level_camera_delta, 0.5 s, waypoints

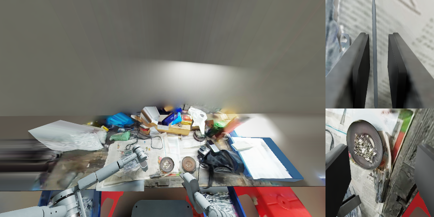R 133 822 176, -22 79 58, 27 61 -74, 49. L -160 958 298, -1 100 -1, 64 0 -77, 14. Base. Camera 971, 0 71 70, 100 0 0

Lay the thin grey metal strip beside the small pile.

R500500500500500500501 L502496502500500500486 B500500500
